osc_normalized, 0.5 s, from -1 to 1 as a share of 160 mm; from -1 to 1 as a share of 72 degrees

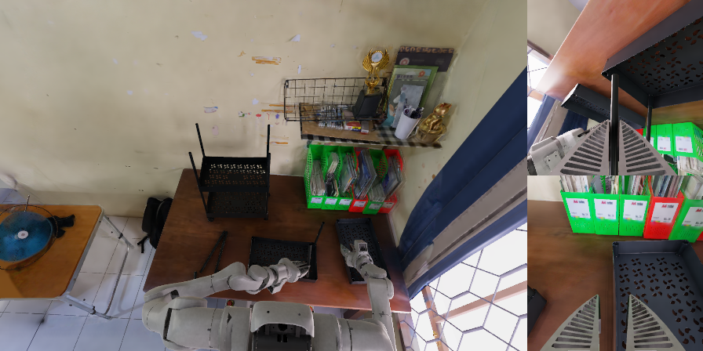R 497 -367 92, 70 8 -71, 11 -99 0, 39. L 346 -142 180, 42 -67 -61, 73 65 -21, 10. Camera -103 43 1389, 62 3 -78, 7 -100 2

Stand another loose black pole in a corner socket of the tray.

[0.000, 0.000, 0.000, 0.000, 0.000, 0.000, 0.33, -0.073, -0.227, -0.132, 0.056, -0.134, -0.077, 1.00]
